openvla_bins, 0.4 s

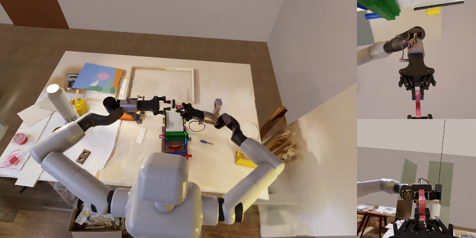R 1 -45 1019, -87 -23 -43, 0 -88 47, 10. L -50 -61 990, 100 0 0, 0 -88 48, 30. Camera 1152, 3 -57 -82

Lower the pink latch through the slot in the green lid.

128 128 128 128 128 128 0 136 128 127 128 128 128 108
